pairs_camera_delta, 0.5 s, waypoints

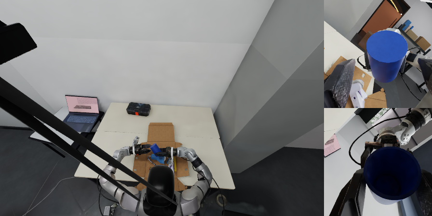R -34 301 832, -99 4 11, -11 12 -99, 50. L -82 273 832, 99 -15 -5, -3 9 -100, 73. Camera 1034, 0 -69 -72

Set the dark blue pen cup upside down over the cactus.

R: grip=-41 | L: position x=+29 y=-6 z=-2 rotation rx=+0.2 ry=-0.1 rz=-0.1 grip=+1
